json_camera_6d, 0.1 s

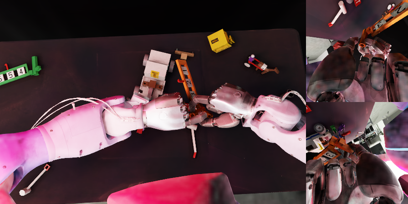R 122 36 771, -69 32 65, 39 92 -3, 17, tips -49 -75 197, -46 -101 197, -28 -75 101, -8 -76 93, 11 -84 84. L 114 38 766, 65 -8 76, 70 -33 -64, 35, tips -50 73 196, -48 119 196, -28 79 97, -7 80 91, 12 87 82. Camera 946, 0 -20 -98
{"right": {"position": [0.122, 0.036, 0.771], "rotation": [0.603, -0.231, 0.763, 0.394, 0.918, -0.033], "gripper": 0.017, "thumb": [-0.049, -0.075, 0.197], "index": [-0.046, -0.101, 0.197], "middle": [-0.028, -0.075, 0.101], "ring": [-0.008, -0.076, 0.093], "little": [0.011, -0.084, 0.084]}, "left": {"position": [0.114, 0.038, 0.766], "rotation": [-0.300, -0.941, 0.160, 0.698, -0.330, -0.636], "gripper": 0.035, "thumb": [-0.050, 0.073, 0.196], "index": [-0.048, 0.119, 0.196], "middle": [-0.028, 0.079, 0.097], "ring": [-0.007, 0.080, 0.091], "little": [0.012, 0.087, 0.082]}}

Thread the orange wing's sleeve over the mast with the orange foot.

{"right": {"position": [0.122, 0.036, 0.771], "rotation": [0.602, -0.232, 0.764, 0.396, 0.918, -0.033], "gripper": 0.000, "thumb": [-0.049, -0.075, 0.197], "index": [-0.046, -0.101, 0.197], "middle": [-0.028, -0.075, 0.101], "ring": [-0.008, -0.076, 0.093], "little": [0.011, -0.084, 0.084]}, "left": {"position": [0.116, 0.038, 0.769], "rotation": [-0.299, -0.941, 0.159, 0.698, -0.329, -0.636], "gripper": 0.034, "thumb": [-0.050, 0.073, 0.196], "index": [-0.048, 0.119, 0.196], "middle": [-0.028, 0.079, 0.096], "ring": [-0.007, 0.080, 0.091], "little": [0.012, 0.087, 0.082]}}
